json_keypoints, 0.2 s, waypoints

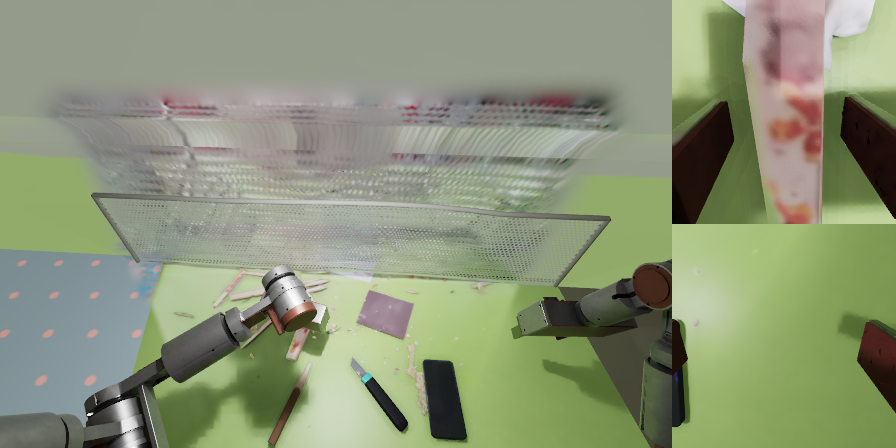R 382 -426 164, 25 1 -97, -1 -100 -1, 84. L 475 94 21, 19 -6 -98, -33 -95 0, 53. Base. Camera 61 -1 814, 71 1 -71, 1 -100 -1
{"right": {"points": [352.1, -427.7, 280.3, 382.9, -374.3, 164.9, 381.9, -478.3, 163.4]}, "left": {"points": [451.1, 102.0, 138.2, 462.7, 60.1, 20.6, 486.3, 128.8, 20.9]}, "base": [0.0, 0.0, 0.000]}

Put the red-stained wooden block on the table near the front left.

{"right": {"points": [351.8, -428.3, 279.8, 382.4, -375.0, 164.4, 381.2, -479.0, 162.9]}, "left": {"points": [451.0, 101.8, 135.5, 462.6, 60.1, 17.9, 486.3, 128.3, 18.2]}, "base": [-0.1, 0.0, 0.001]}
